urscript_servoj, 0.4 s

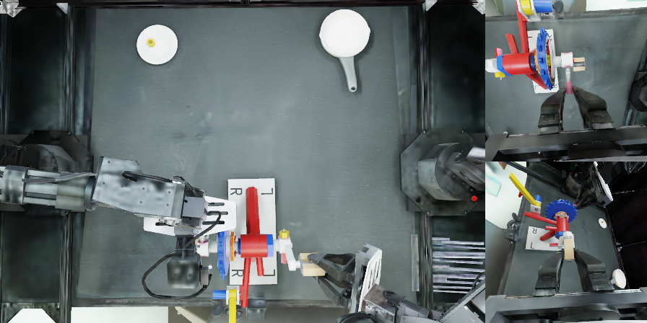R joints 51 -10 29 -60 64 65, -168 -123 220, 28 76 -58, 90 0 43, 16. L joints -7 5 4 -14 77 83, -92 84 173, -24 -2 -97, -2 100 -2, 13. Camera -21 -3 832, 6 1 -100, 0 -100 -1
servoj([0.8846, -0.1687, 0.5092, -1.0390, 1.1103, 1.1314]) # right
rq_move(189) # right
servoj([-0.1173, 0.0870, 0.0692, -0.2465, 1.3426, 1.4568]) # left
rq_move(202) # left

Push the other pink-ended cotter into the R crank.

rq_move(194) # right
servoj([-0.1280, 0.0910, 0.0700, -0.2454, 1.3350, 1.4434]) # left
rq_move(255) # left
